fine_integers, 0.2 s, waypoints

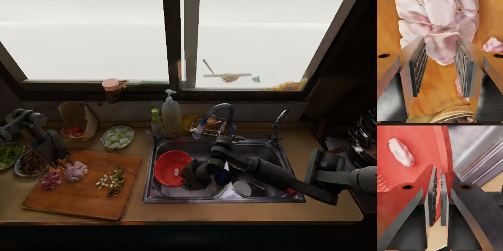R 412 11 284, 29 28 -91, -68 -61 -41, 3. L 509 572 253, 0 0 -100, -90 44 0, 24. Base. Camera 61 -3 1009, 68 0 -73, 0 -100 1
41172,1060,28405,-25096,11184,-2241,295,50889,57224,25325,16554,-26693,-13,2362,0,0,0

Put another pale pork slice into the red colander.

41144,1071,28399,-25095,11187,-2232,0,50918,57289,26096,16558,-26703,-7,1712,0,0,1
